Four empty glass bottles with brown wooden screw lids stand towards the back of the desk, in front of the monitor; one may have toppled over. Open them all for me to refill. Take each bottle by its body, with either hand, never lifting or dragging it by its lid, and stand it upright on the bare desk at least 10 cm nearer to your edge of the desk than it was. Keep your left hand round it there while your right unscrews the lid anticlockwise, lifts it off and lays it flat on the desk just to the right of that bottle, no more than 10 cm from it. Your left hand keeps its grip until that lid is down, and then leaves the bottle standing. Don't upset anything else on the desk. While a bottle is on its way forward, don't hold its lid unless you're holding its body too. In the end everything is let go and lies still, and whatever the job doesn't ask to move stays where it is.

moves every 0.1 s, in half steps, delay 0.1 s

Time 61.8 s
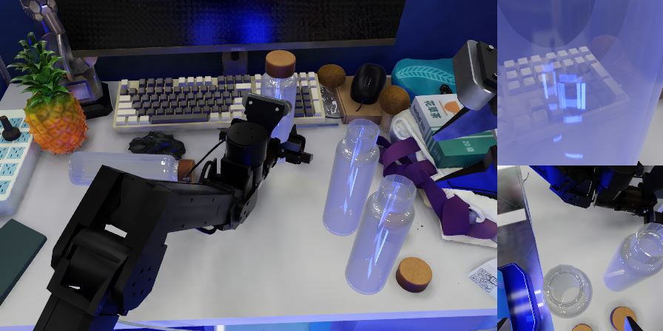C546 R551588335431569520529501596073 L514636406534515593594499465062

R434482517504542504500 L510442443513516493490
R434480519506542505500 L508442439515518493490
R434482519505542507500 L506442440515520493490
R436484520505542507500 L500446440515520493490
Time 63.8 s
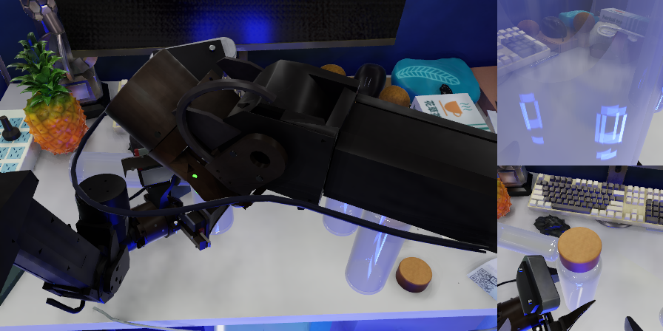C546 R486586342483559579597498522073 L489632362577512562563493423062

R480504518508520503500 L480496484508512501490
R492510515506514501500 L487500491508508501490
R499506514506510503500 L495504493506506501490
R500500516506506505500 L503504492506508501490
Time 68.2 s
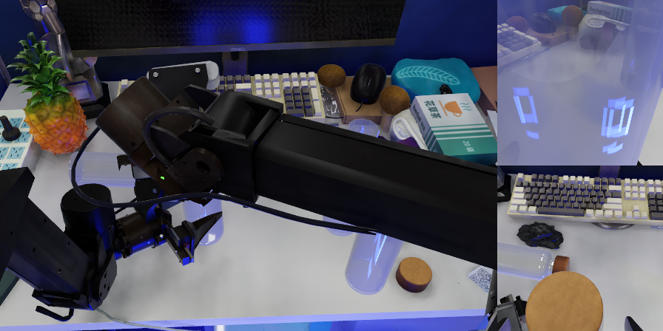C546 R481602357490558581599498513073 L485636360581511558558496419062

R496508524
R497500514504502502460
R499494508504502502460
R500490504504502502460
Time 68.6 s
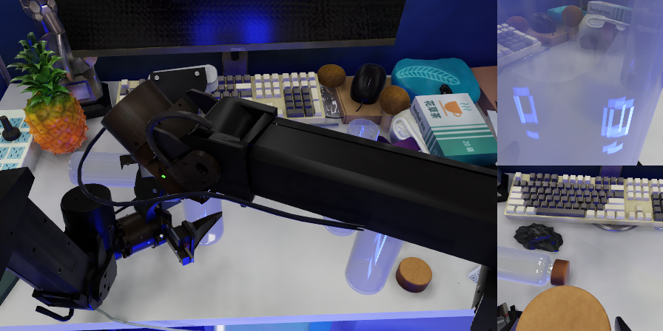C546 R480605359490558581599498513049 L485636360581511558558496419062

R500490504504502502460
R500490504504502502460
R500490504504502502460
R500488504504486502490
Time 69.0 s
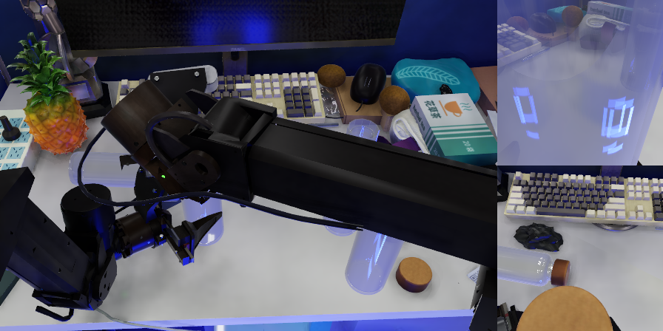C546 R480605359490558581599498513049 L485636360581511558558496419062

R498488504504470502490
R496490502504458502490
R494490501502454502490
R494488501502452500490
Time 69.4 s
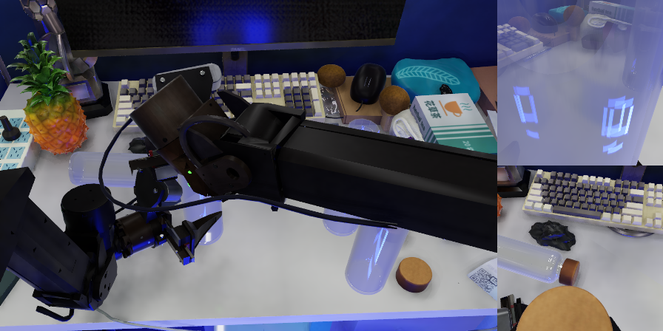C546 R480605359473558577594500533049 L485636360581511558559497419062

R492488499504452500490
R492490497504452500490
R492490497504454502490
R494490497504454502490
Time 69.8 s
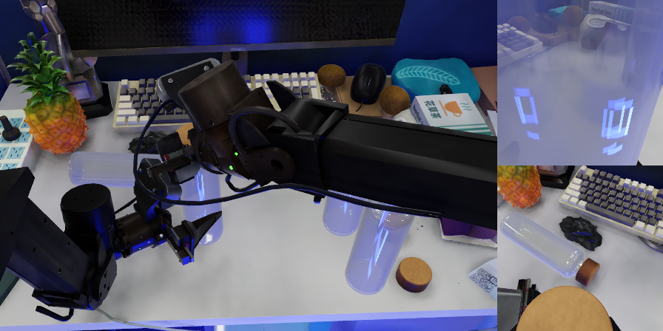C546 R480605359452558565581501559049 L485636360581511558558496419062

R494490497504454502490
R494490497504454502490
R494490495504454502490
R496488496504454502490
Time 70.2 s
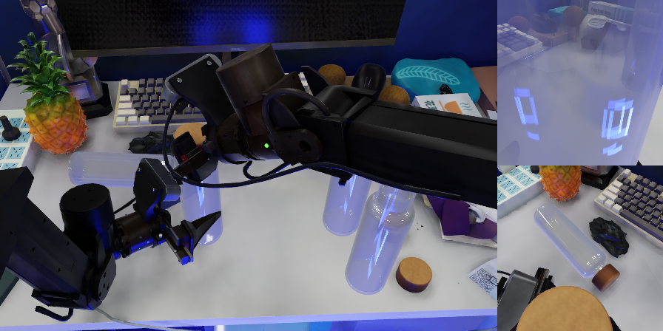C546 R480604358435558549561502579049 L485636360581511558558496419062

R496490496504454500490
R494490497504454502490
R494490495502456502490
R494490495502454502490
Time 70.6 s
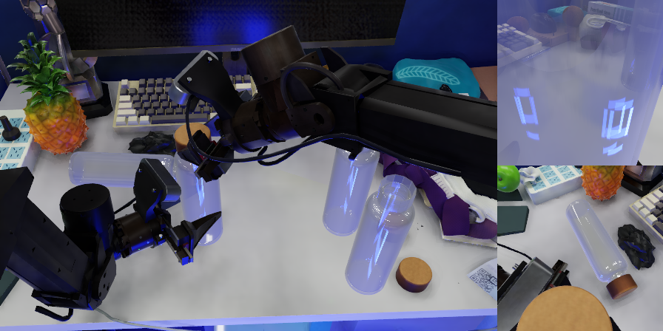C546 R480604358424558528537503593049 L485636360581511558558496419062

R495490493502454502490
R497490492502454504490
R497490492502456504490
R497478492504468502490
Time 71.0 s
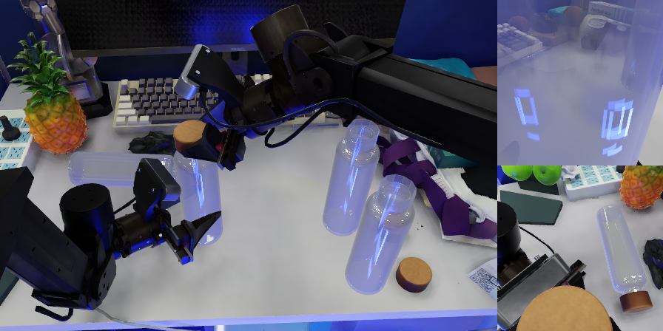C546 R480603358418558506510505599049 L485636360581511558559496419062

R497464494504480502490
R498450498504492502490
R498444498
R504456496500506502490
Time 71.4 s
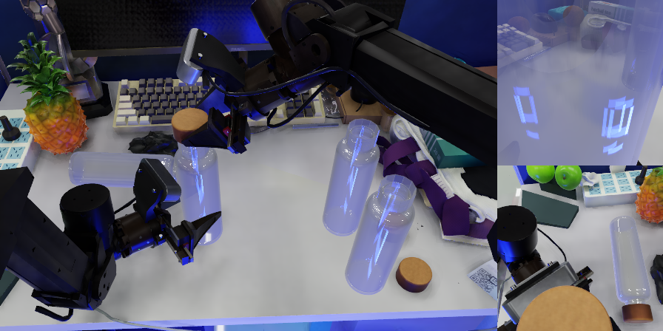C546 R479595358418557501503503600049 L485636360581511558558498419062

R511470495498514500490
R520482500500530500490
R526480503504540504490
R528480505505544507490
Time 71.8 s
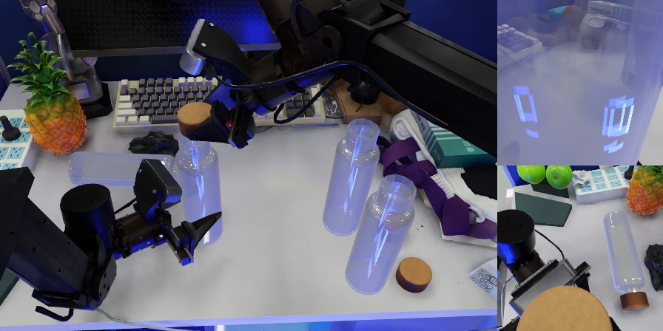C546 R483595357420559511518505598049 L485636360581511558558498419062

R527480509505546507490
R527484509506546505490
R527486509506548505490
R529486509506548505490
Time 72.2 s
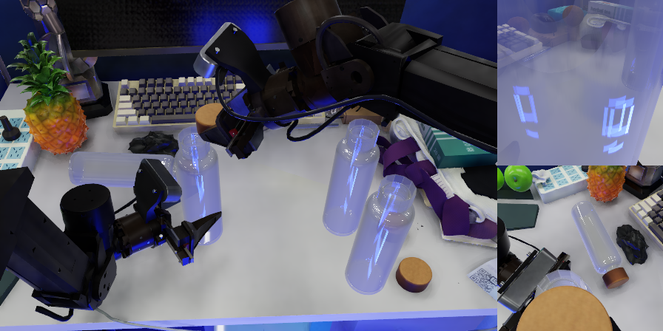C546 R489595357427560534544503590049 L485636360581511558558497419062

R531484509506548505490
R531484507506548505490
R531486507506548505490
R531488507503546506490
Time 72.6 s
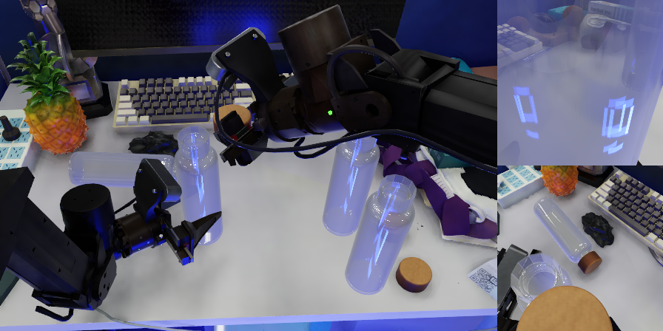C546 R495595357440560553567501574049 L485636360581511558558497419062

R533490507503546506490
R529502507506540505490
R523512506506534505490
R515528508506526505490
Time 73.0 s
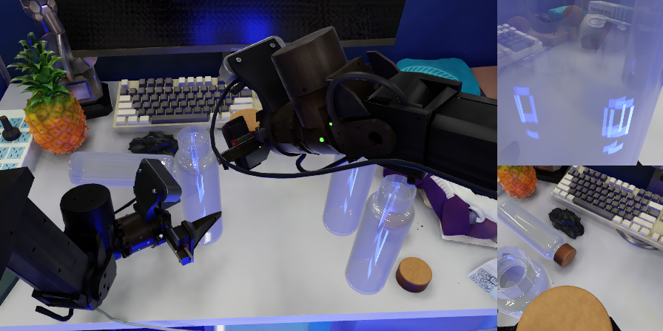C546 R500599357455560566582499557049 L485636360581511558558497419062

R511536507505520507490
R505546507505512507490
R501552506505510507490
R499556508506508505490
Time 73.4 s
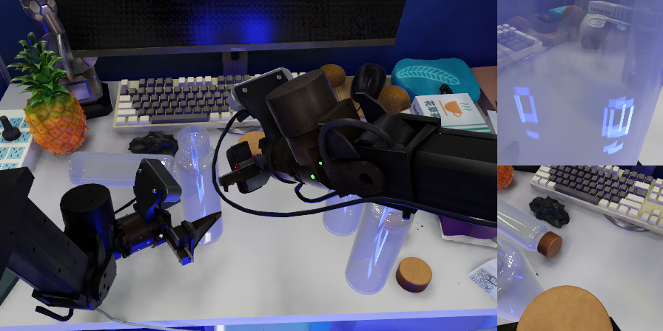C546 R502609357460559570586500550049 L485636360581511558558497419062

R497560508506508505490
R497558508506508505490
R497558508505508507490
R497558508505506507490
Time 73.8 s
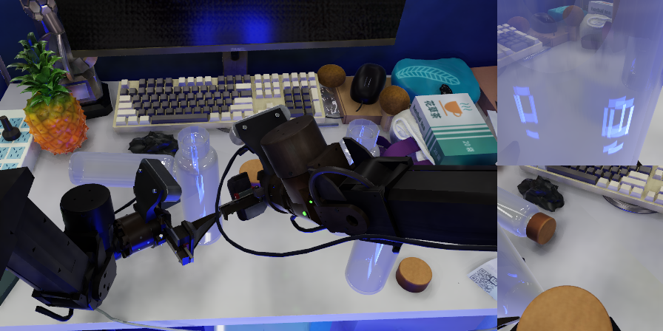C546 R502624357462560571588499548049 L485636360581511558558497419062

R499560508506506505490
R499560508508508505490
R499558508508508505490
R497552508506506505490
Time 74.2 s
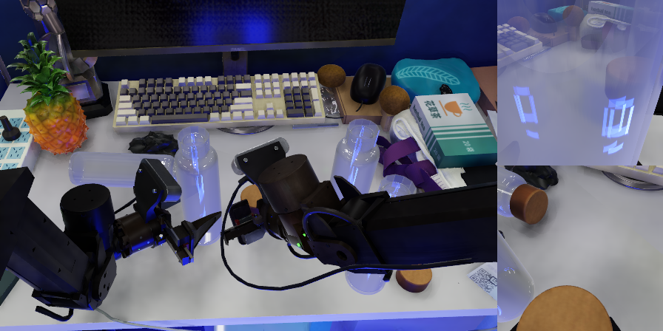C546 R502638357464559572589499546049 L485636360581511558558497419062

R497542508506506505490
R499532506506506505490
R499514506506504505490
R499510506506504505490
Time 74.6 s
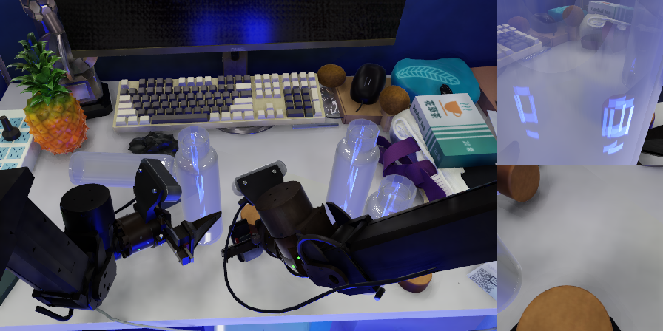C546 R502646357464559572589499545049 L485636360581511558558497419062

R499510506506504505490
R502516504504504504490
R502510504504504502490
R499506506504504504490
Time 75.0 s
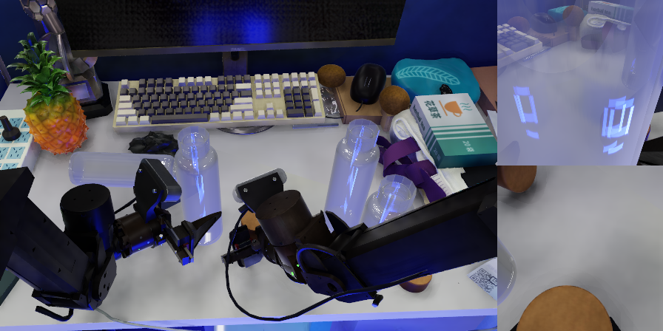C546 R502650357464559573589500545049 L485636360581511558558497419062

R499506506504504502490
R502508504
R502506504504502502490
R500500504506502505490
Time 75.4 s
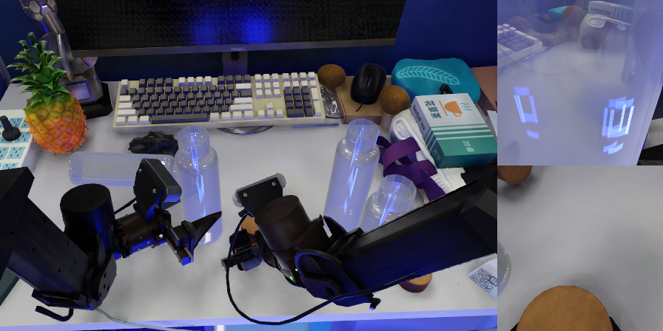C546 R502652357464559573590500544049 L485636360581511558558497419062

R500496504506502505490
R500494504
R500492504
R502494504
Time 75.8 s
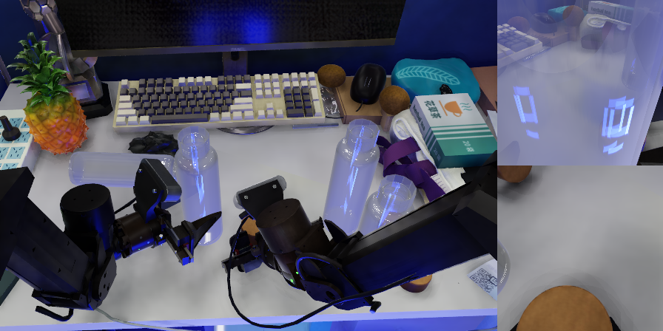C546 R502653357464558573590500544049 L485636360581511558558497419062

R502494504
R502494504
R500494504
R500494504
R500494502
R502494502
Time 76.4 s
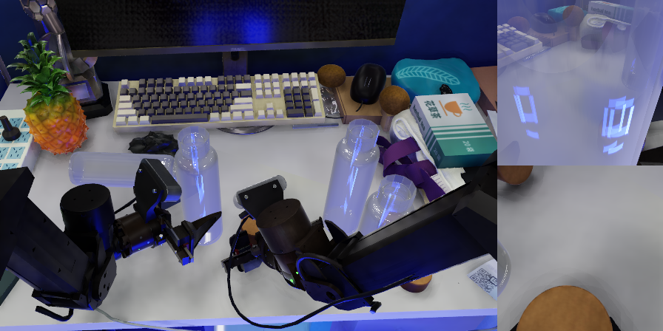C546 R502653357463557573590500544049 L485636360581511558558497419062

R502496502
R502496504
R502494504
R502494504
R500494502
R500494502
R502494504
R502494504
R502496504
R500494502
R500494502
R502494504
R502494504
R502494504
R500494502502502500515
R500494502502502500515
R502496502502502500513
R502496502
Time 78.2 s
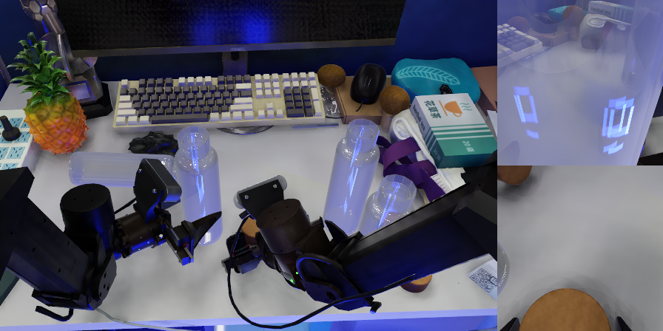C546 R502653357464557574590500544062 L485636360581511558558497419062

R500496502
R500496502
R502496502
R500468502
R500442502
R500422504 L500500500500500500526
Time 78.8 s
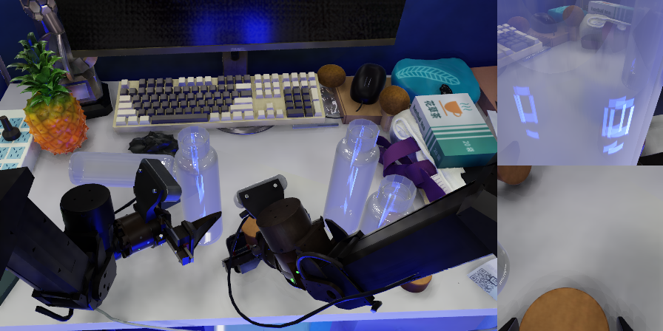C546 R502649357464557573590500544062 L485636360581511558558497419062

R500420502 L500500500500500500526
R504428498500498498500 L500500500500500500522
R504430498
R502428498498496500500 L477494486
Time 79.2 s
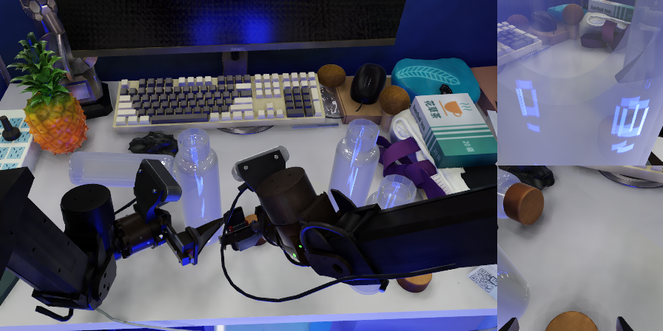C546 R501634358463556574590500545062 L485637360581512558558496419086

R500426498 L455490471
R500428498498496500500 L441484464
R500428498500496498500 L443480464
R502428496 L449482471505504507500
